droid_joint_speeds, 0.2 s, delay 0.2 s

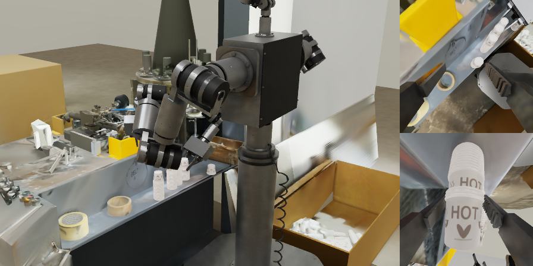R joints -41 101 78 13 -95 -40 -132, 428 -61 66, 22 72 -66, -97 24 -6, 47. L joints -108 -86 137 -120 -16 100 -7, 414 223 278, 30 -35 -89, -76 -65 0, 56. Camera -758 1444 939, 55 -76 -34, -81 -59 0

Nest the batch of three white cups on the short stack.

[-0.05, 0.00, -0.02, -0.09, -0.04, 0.00, 0.07, 0.41, 0.00, 0.00, 0.00, 0.00, 0.00, 0.00, 0.00, 0.28]
